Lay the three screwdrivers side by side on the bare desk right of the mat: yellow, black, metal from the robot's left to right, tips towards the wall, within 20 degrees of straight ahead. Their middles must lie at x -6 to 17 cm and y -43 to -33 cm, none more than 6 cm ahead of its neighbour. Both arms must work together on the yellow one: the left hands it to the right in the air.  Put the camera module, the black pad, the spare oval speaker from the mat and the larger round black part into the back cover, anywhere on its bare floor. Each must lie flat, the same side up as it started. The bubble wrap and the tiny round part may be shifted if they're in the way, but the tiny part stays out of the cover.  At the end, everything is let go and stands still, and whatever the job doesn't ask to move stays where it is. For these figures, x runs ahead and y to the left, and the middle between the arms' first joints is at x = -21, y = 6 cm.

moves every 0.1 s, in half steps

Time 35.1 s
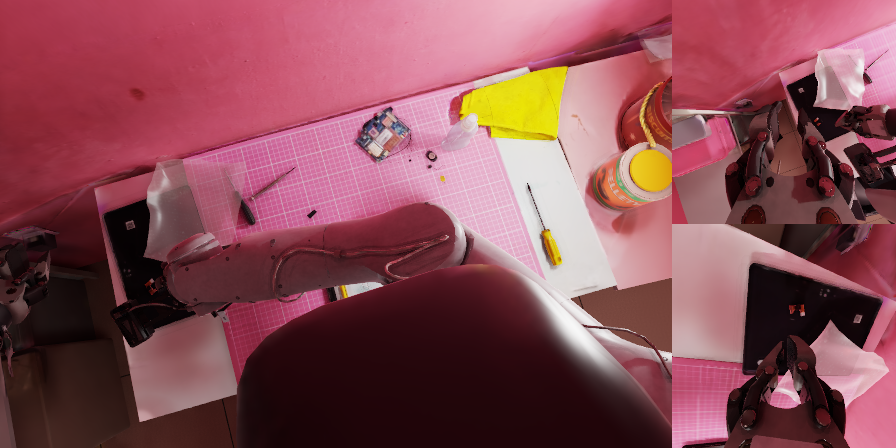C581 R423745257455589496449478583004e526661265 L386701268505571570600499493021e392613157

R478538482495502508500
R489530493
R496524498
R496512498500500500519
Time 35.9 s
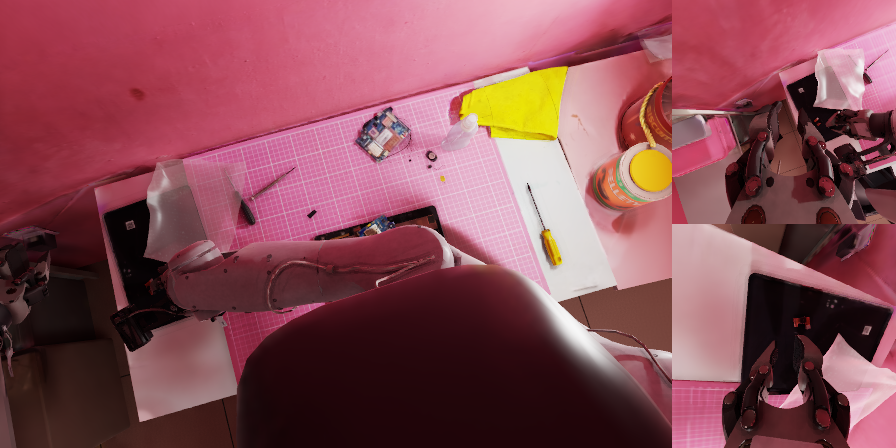C581 R420751255452587495450477584022e524665259 L386701268505571570600499493021e392613157

R510472499
R508470503
R505474509
R505476509
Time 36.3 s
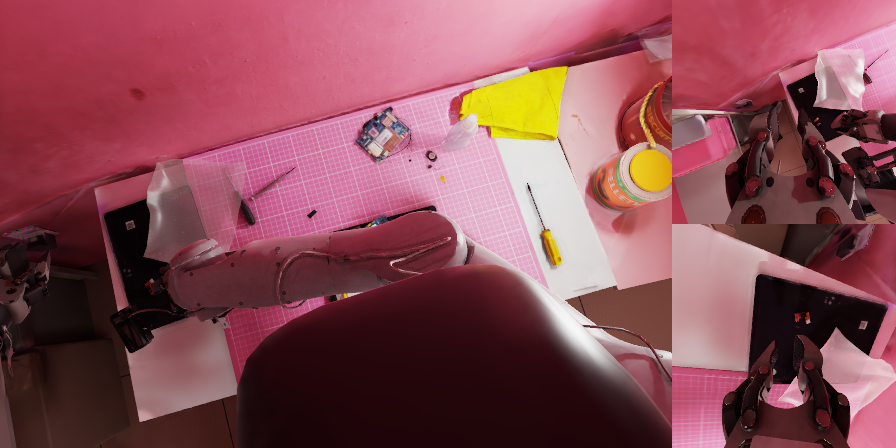C581 R422746254452587494450479584022e527665262 L386701268505571570600499493021e392613157

R503478506
R501482506
R501484506e510510503
R501484508e512510503
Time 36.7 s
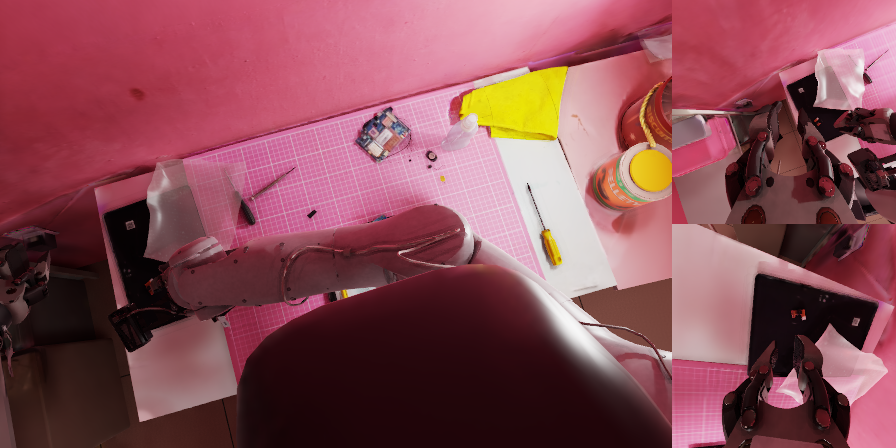C581 R423743255452588495450478584022e529665264 L386701268505571570600499493021e392613157

R502486502
R504486502
R502490504
R499494508
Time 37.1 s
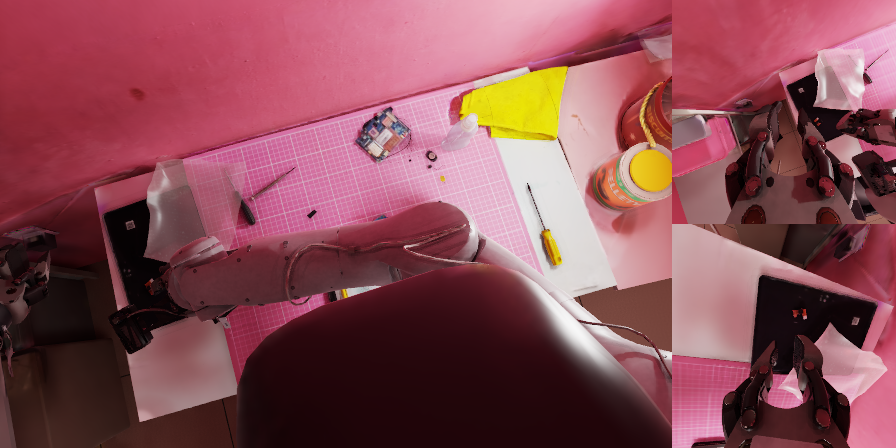C581 R423741254452587494450479584022e530666265 L386701268505571570600499493021e392613157

R497496508
R497496508
R497496508
R499498506
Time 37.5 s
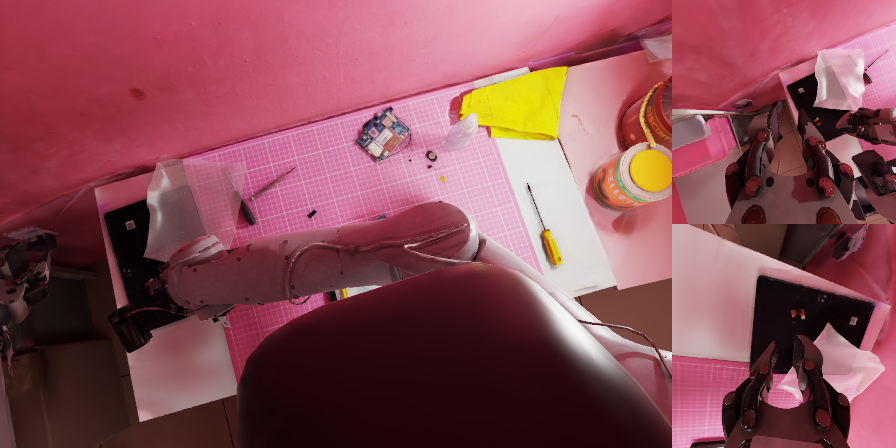C581 R423741255452587494450478584022e530666265 L386701268505571570600499493021e392613157

hold
hold
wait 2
R519492512500500498496
R538486522
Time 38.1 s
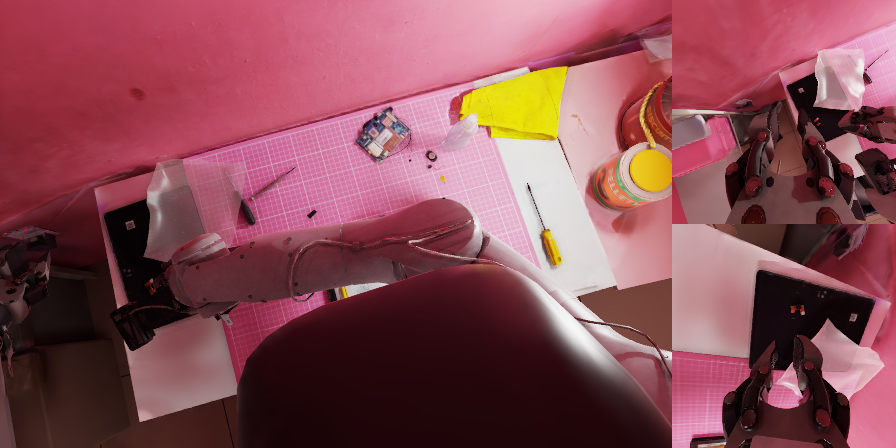C581 R426740256452588494450478584021e532666267 L386701268505571570600499493021e392613157

R551490534500498496500
R556498538501496492500
R558502540501496492500
R558504538501496494500e550508525
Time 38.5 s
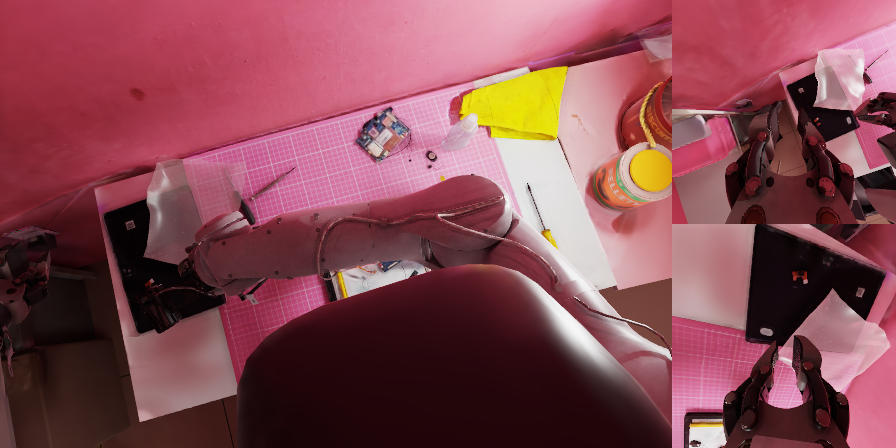C581 R437740263457590494446480582019e541665274 L386701268505571570600499493021e392613157

R560504539501496494500e550510521
R559506532499496494500
R559506532501496494500
R560504539501496492500
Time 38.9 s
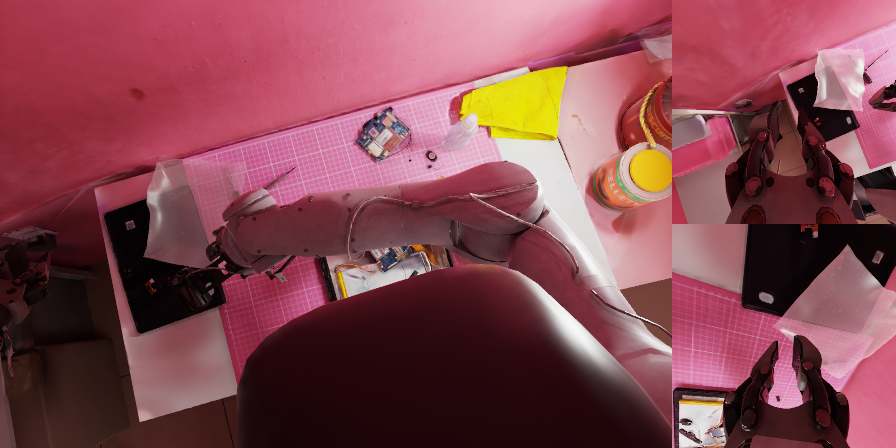C581 R449741270462592492443483580019e551665278 L386701268505571570600499493021e392613157

R560502537501496492500
R560502539501496492500
R560502537501496492500
R560502539501498494500e545502511
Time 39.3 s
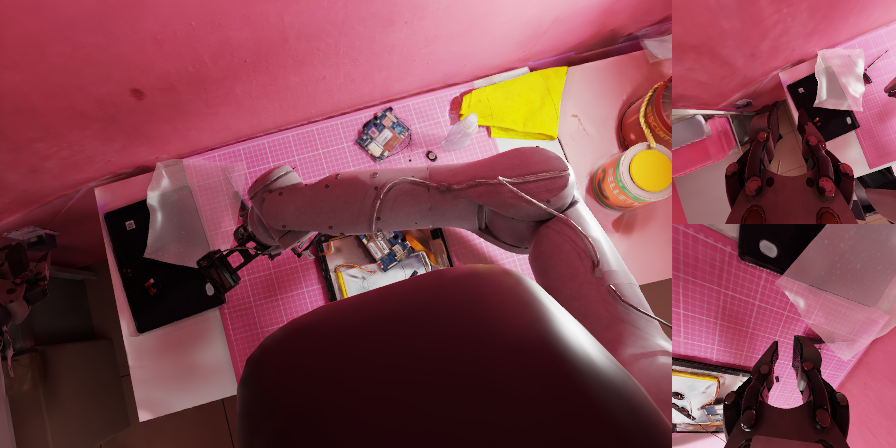C581 R461741278467594492439486578019e559663282 L386701268505571570600499493021e392613157

R557502534501496494500e544502507
R555502530499496494500
R549500527499496492500
R547498531501496492500
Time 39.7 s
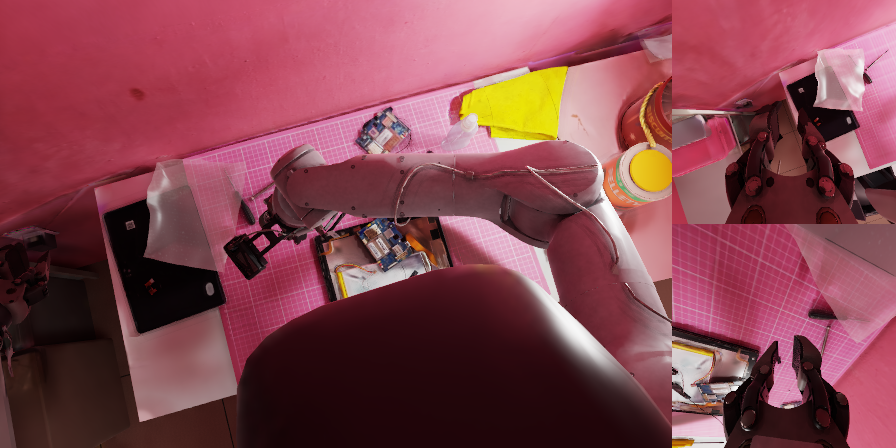C581 R472742284472596491436489576019e566662284 L386701268505571570600499493021e392613157

R543498527501496494500
R542502525499496494500
R538504522499496494500
R534506522501496492500
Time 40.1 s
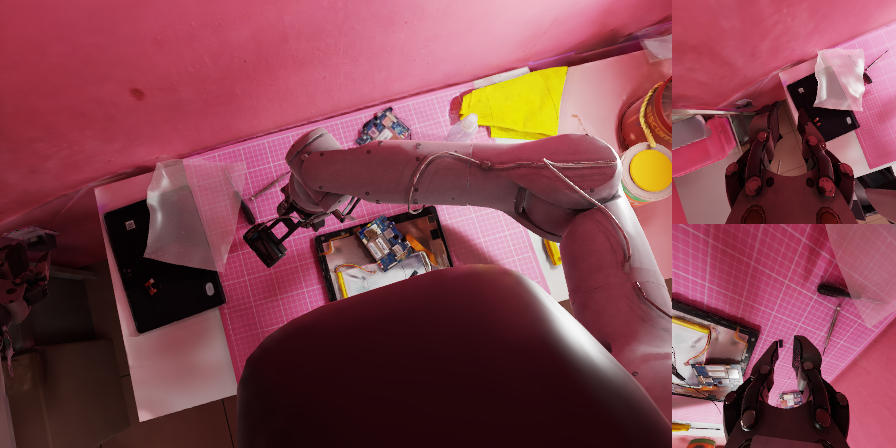C581 R480742289477597490433492574019e570660285 L386701268505571570600499493021e392613157

R530512517501496492500
R525514515499496494500
R515512510e495480510
R509512507500498496500e489476509
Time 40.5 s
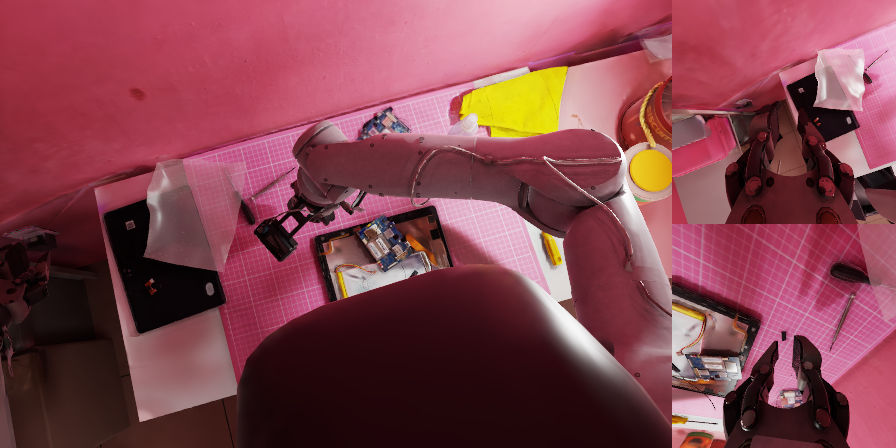C581 R485745292481598488431495573019e570658286 L386701268505571570600499493021e392613157

R509512507501496494500
R506510503501496494500
R504510500
R502512500498496496500
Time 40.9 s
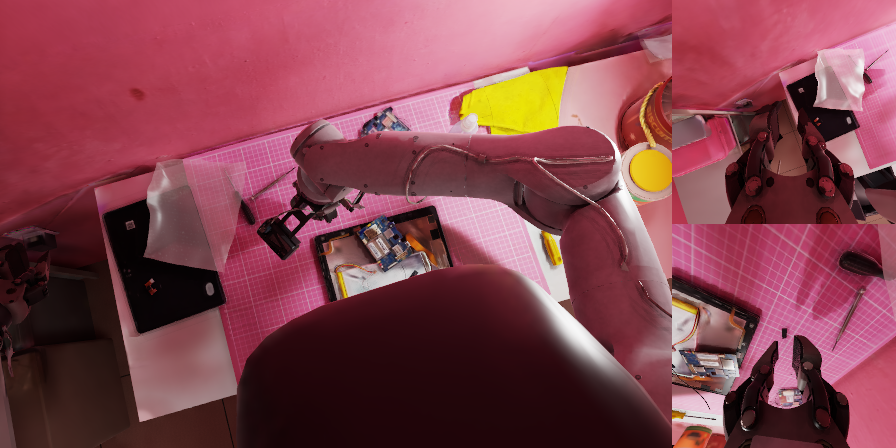C581 R486747293485598488430498571019e568657286 L386701268505571570600499493021e392613157

R502512500499496494500e477482506
R498512498e477478506
R498508502
R500506500
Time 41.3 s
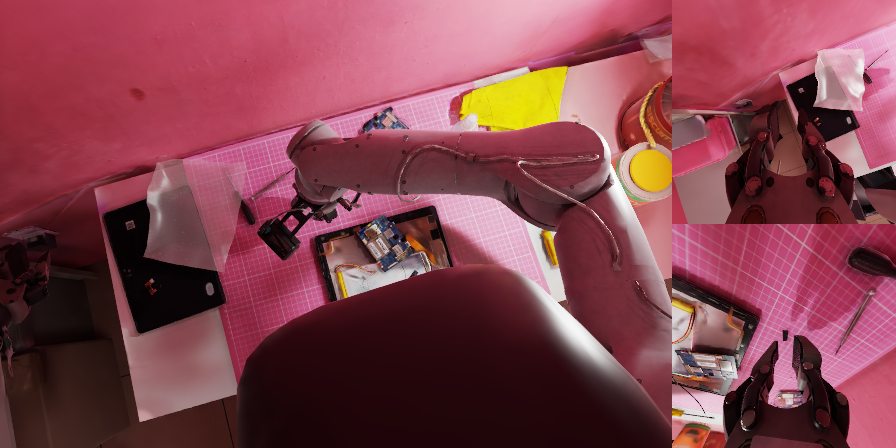C581 R486749293487598488429499570019e565655287 L386701268505571570600499493021e392613157

hold
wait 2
R498506496
R498510496
R500512496
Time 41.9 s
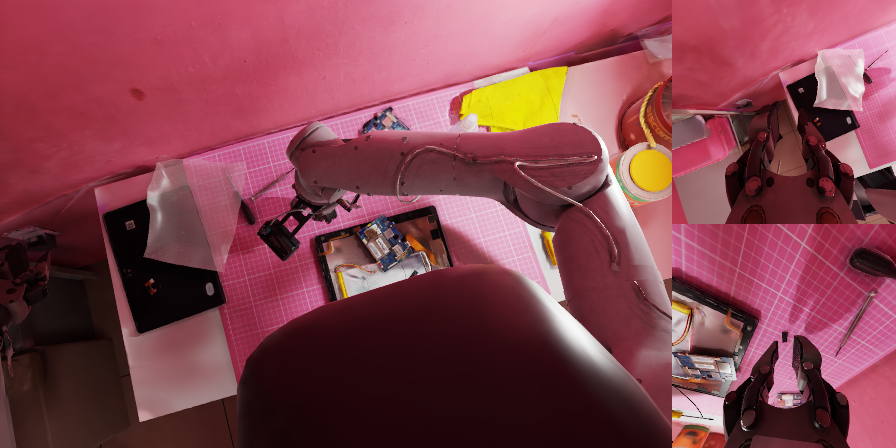C581 R486750293487598488429499570019e565655287 L386701268505571570600499493021e392613157

R502514496
R500514496e488488503
R500510496e485482504
R502504504
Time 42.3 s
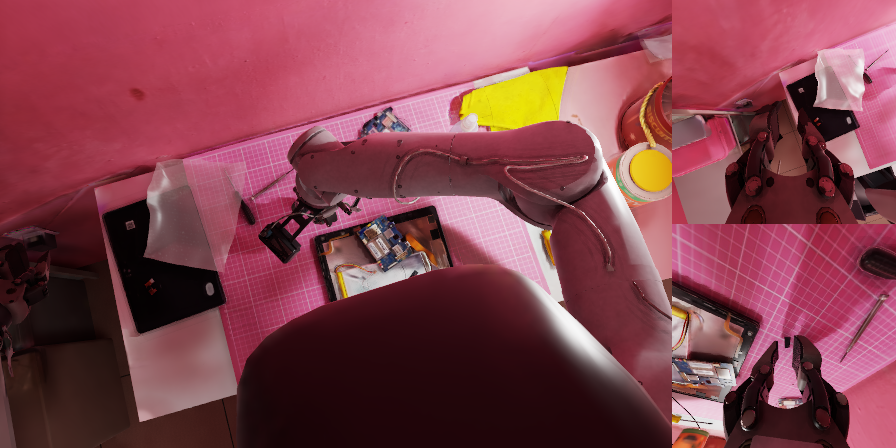C581 R486752292487598488429500570019e563654287 L386701268505571570600499493021e392613157

R500504504
R500506500
R500506498
R500506498e490488503
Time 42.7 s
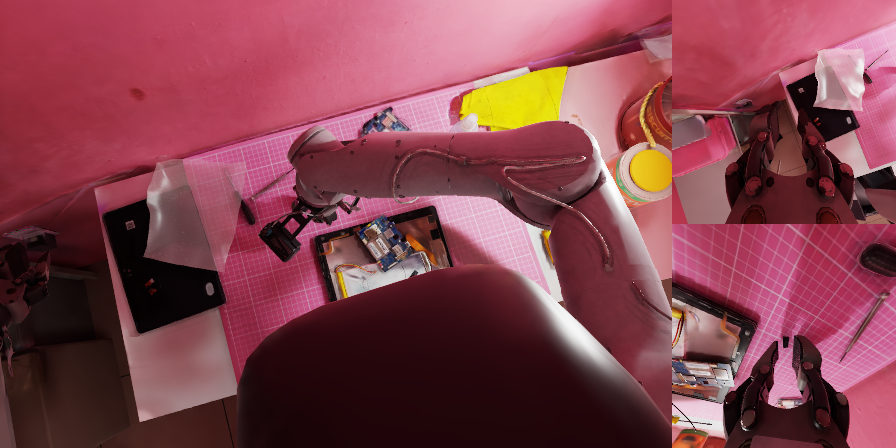C581 R486753292487598488429499570019e563654287 L386701268505571570600499493021e392613157

R500506498e488486503
R502504502
R500500500
hold
